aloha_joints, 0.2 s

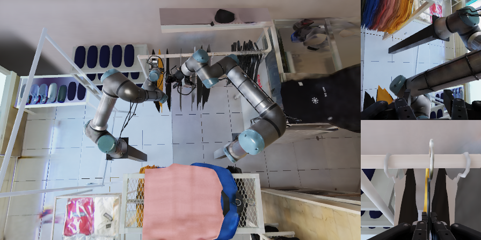R joints 227 -42 104 -183 -64 144, -691 -178 -37, -64 0 -77, 0 100 0, 7. L joints -58 -87 91 -108 -57 34, -327 -55 379, 12 -57 -81, 0 -82 57, 53. Camera 200 -12 1492, -26 1 -96, 4 100 0
[-1.012, -1.520, 1.597, -1.882, -0.990, 0.596, 0.61, 3.964, -0.726, 1.812, -3.202, -1.117, 2.522, 0.08]

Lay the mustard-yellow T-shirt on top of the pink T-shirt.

[-1.012, -1.520, 1.597, -1.882, -0.990, 0.596, 0.60, 3.943, -0.789, 1.871, -3.171, -1.122, 2.492, 0.00]
